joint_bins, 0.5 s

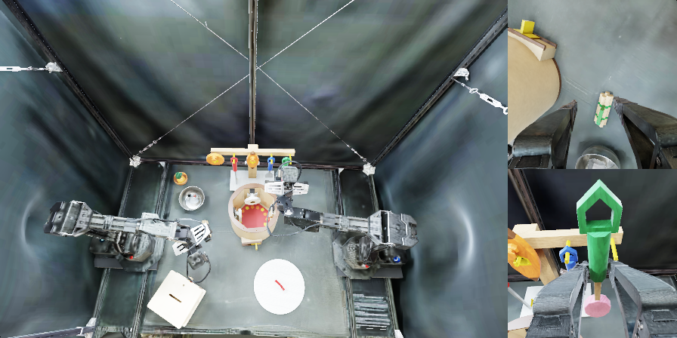R joints -9 -3 11 -71 79 95, 248 -128 339, 94 0 -33, 0 -100 0, 18. L joints -1 -23 38 1 53 57, 0 167 172, -1 -34 -94, -52 81 -29, 38. Camera -204 -17 1252, 44 0 -90, 3 -100 1

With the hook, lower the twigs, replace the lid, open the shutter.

125 123 180 118 108 172 0 132 125 125 156 122 70 159
